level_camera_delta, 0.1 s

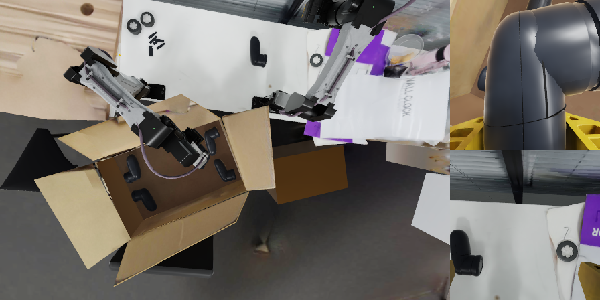R 361 653 351, 4 90 44, 99 1 -11, 94. L -75 720 -86, 32 91 -26, -69 3 -73, 47. Camera 942, 6 99 -14, 100 -6 0

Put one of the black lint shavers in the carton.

R500500500 L494532473500508502456
